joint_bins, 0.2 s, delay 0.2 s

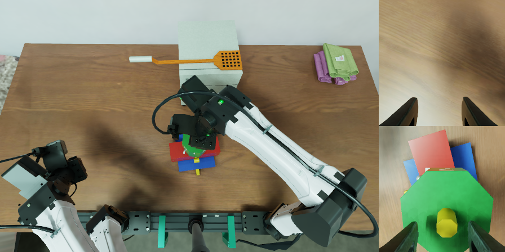R joints 43 100 92 -74 -8 -40, 247 1 192, 1 19 -98, 99 -13 -1, 41. L joints 48 48 32 -42 15 21, 177 390 137, 53 23 -82, 39 -92 0, 38. Camera 67 33 794, 34 -1 -94, 0 -100 1

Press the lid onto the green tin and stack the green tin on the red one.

104 112 111 129 91 104 117 128 128 128 128 128 128 107
